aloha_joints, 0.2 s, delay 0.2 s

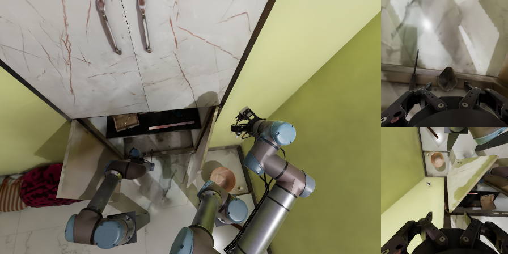R joints 46 -126 110 -95 -70 -41, 380 -366 613, 49 1 -87, -2 100 0, 87. L joints 74 38 35 -171 -86 -23, 600 291 -529, 15 2 -99, -14 99 0, 88. Camera 75 6 1399, 38 -14 -92, -16 -98 9
[1.286, 0.663, 0.619, -2.984, -1.505, -0.407, 1.00, 0.797, -2.201, 1.926, -1.666, -1.221, -0.716, 1.00]

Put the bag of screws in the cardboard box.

[1.289, 0.702, 0.544, -2.949, -1.504, -0.405, 0.99, 0.797, -2.201, 1.926, -1.666, -1.221, -0.716, 1.00]
